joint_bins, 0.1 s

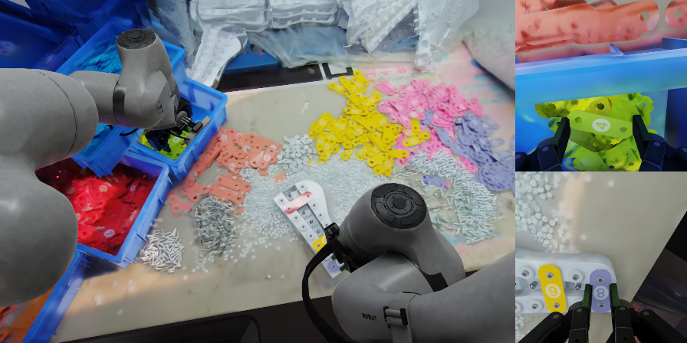R joints 16 -10 4 -175 1 165 87, 270 -209 47, -1 -1 -100, -91 -41 1, 24. L joints -9 43 -6 -95 6 137 117, 661 142 22, 0 1 -100, -74 67 1, 73. Camera 154 -2 790, 44 -7 -90, -16 -99 0

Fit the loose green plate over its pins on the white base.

128 128 128 128 128 128 128 0 128 128 128 128 128 128 128 92
